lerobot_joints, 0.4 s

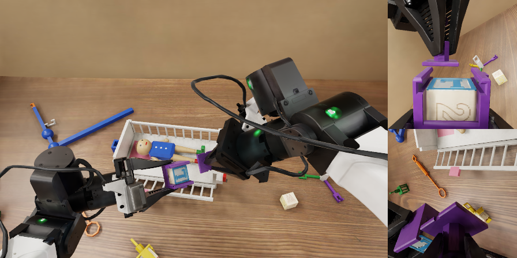R joints 30 83 82 -58 -27 51, 270 -10 260, 17 63 -76, -18 -73 -65, 15. L joints -6 62 23 27 65 47, 252 72 235, 32 -94 -7, -78 -22 -59, 42. Camera 7 -5 703, 60 6 -80, 5 -100 -4
{"right_j1.pos": 29.6, "right_j2.pos": 83.2, "right_j3.pos": 82.1, "right_j4.pos": -57.5, "right_j5.pos": -27.4, "right_j6.pos": 51.2, "right_grip.pos": 17, "left_j1.pos": -5.7, "left_j2.pos": 61.8, "left_j3.pos": 23.4, "left_j4.pos": 26.7, "left_j5.pos": 65.1, "left_j6.pos": 46.8, "left_grip.pos": 46}

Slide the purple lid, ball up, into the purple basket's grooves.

{"right_j1.pos": 29.4, "right_j2.pos": 82.8, "right_j3.pos": 82.6, "right_j4.pos": -56.9, "right_j5.pos": -27.5, "right_j6.pos": 51.2, "right_grip.pos": 0, "left_j1.pos": -5.7, "left_j2.pos": 61.8, "left_j3.pos": 25.3, "left_j4.pos": 27.2, "left_j5.pos": 63.6, "left_j6.pos": 47.2, "left_grip.pos": 33}
